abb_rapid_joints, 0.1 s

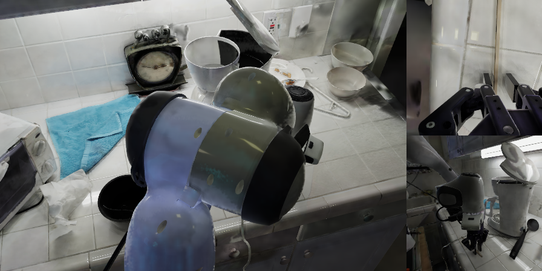R joints -53 9 5 -135 -2 144 38, 343 -381 13, 0 0 -100, 99 11 0, 26. Camera -209 3 908, 65 -21 -73, -31 -95 0
MoveAbsJ [-52.9,8.9,4.7,-134.6,-1.6,144.0,38.1], vmax, fine, tool0;
g_MoveTo 26.0;

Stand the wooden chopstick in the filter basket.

MoveAbsJ [-52.9,8.9,4.6,-135.0,-1.7,144.7,38.1], vmax, fine, tool0;
g_MoveTo 26.1;
